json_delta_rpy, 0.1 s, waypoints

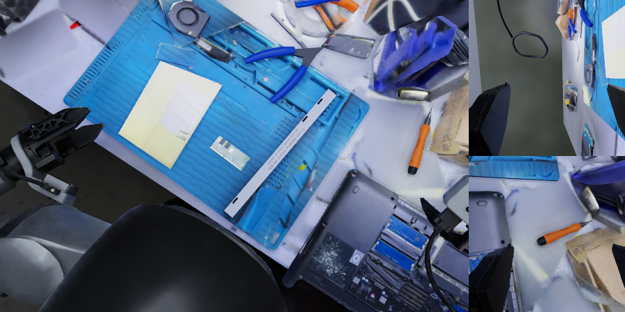R 321 -211 130, 39 57 -73, 92 -16 36, 79. L 114 266 130, 90 -42 -6, -5 3 -100, 79. Camera 104 9 752, 13 9 -99, 55 -83 0

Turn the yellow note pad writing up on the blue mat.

{"right": {"position": {"x": 0.3, "y": -0.3, "z": 0.5}, "rotation": {"roll": -0.4, "pitch": 0.2, "yaw": 0.3}}, "left": {"position": {"x": -2.9, "y": 4.2, "z": -0.7}, "rotation": {"roll": 0.7, "pitch": 1.1, "yaw": 0.1}, "grip": 1.00}}
